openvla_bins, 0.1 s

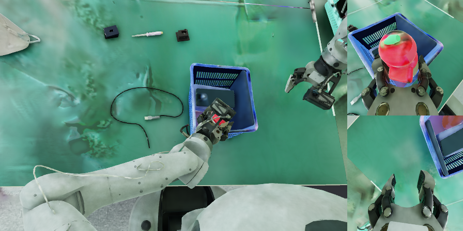R 398 -74 748, -25 53 81, -87 -49 4, 59. L 158 3 767, 51 -53 68, 78 61 -11, 70. Camera 853, 10 -26 -96

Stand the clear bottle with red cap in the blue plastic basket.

128 128 128 128 128 128 126 128 128 128 128 128 128 74
